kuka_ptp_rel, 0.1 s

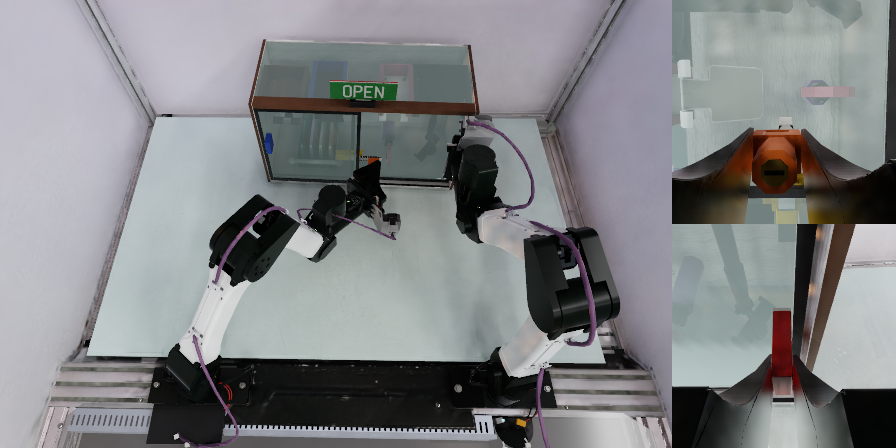R joints 12 96 50 36 15 3, 485 -242 176, 98 -5 -17, -5 -100 0, 12. L joints -39 135 68 66 9 90, 480 -65 111, 67 -74 0, 0 0 -100, 32. Camera -169 6 955, 51 2 -86, 2 -100 -2

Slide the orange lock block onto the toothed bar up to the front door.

R: PTP_REL {A1 1.94, A2 0.60, A3 1.04, A4 -0.81, A5 1.52, A6 0.47}
R: GRIP(0.0)
L: GRIP(0.0)
